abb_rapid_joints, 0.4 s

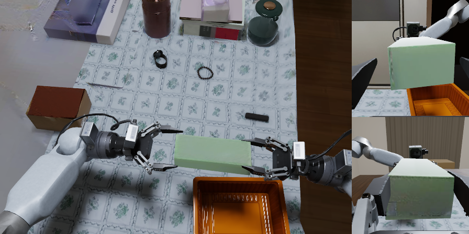R joints -17 41 -45 65 82 35 -80, 451 -99 265, 0 99 17, 100 0 0, 66. L joints 37 -53 8 -68 -59 -20 80, 451 61 248, 0 -98 20, -100 1 0, 98. Camera 92 20 1015, 50 7 -86, 14 -99 0
T_ROB_R: MoveAbsJ [-17.1,40.6,-44.8,65.0,82.3,34.6,-79.9], vmax, fine, tool0;
T_ROB_R: g_MoveTo 66.4;
T_ROB_L: MoveAbsJ [36.9,-53.4,7.6,-67.7,-58.5,-20.1,80.5], vmax, fine, tool0;
T_ROB_L: g_MoveTo 98.4;

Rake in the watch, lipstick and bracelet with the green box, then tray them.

T_ROB_R: g_MoveTo 28.7;
T_ROB_L: MoveAbsJ [35.5,-52.8,11.4,-68.5,-59.9,-21.6,78.2], vmax, fine, tool0;
